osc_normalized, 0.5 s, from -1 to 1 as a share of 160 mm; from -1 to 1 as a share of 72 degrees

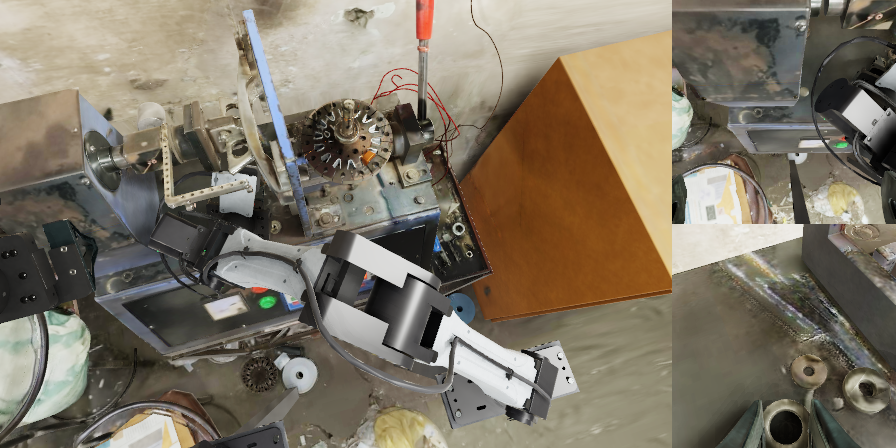R 420 92 318, 77 -34 -54, -41 -91 -1, 24. L 278 281 616, 47 1 -88, 1 -100 -1, 98. Camera 122 17 1015, 28 -7 -96, -26 -97 0

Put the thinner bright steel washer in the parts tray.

[0.002, 0.007, 0.089, 0.002, -0.010, -0.003, 1.00, 0.000, 0.000, 0.000, 0.000, 0.000, 0.000, -1.00]
